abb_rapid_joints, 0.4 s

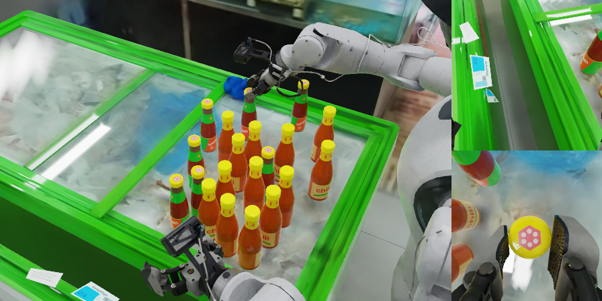R joints -20 -45 39 -97 -32 32 72, 581 -232 241, 64 9 -77, 13 -99 -1, 34. L joints 84 -84 -124 -127 50 -32 -62, 454 354 286, 94 -24 -26, -25 -97 0, 121. Camera 124 732 998, 36 -64 -68, -87 -49 0
T_ROB_R: MoveAbsJ [-20.4,-44.5,38.9,-96.5,-32.0,32.2,72.1], vmax, fine, tool0;
T_ROB_R: g_MoveTo 34.1;
T_ROB_L: MoveAbsJ [83.7,-83.6,-124.1,-126.9,50.1,-32.0,-61.7], vmax, fine, tool0;
T_ROB_L: g_MoveTo 120.6;

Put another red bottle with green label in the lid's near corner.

T_ROB_R: MoveAbsJ [-28.0,-23.6,45.7,-122.2,-23.4,42.2,72.5], vmax, fine, tool0;
T_ROB_R: g_MoveTo 20.4;
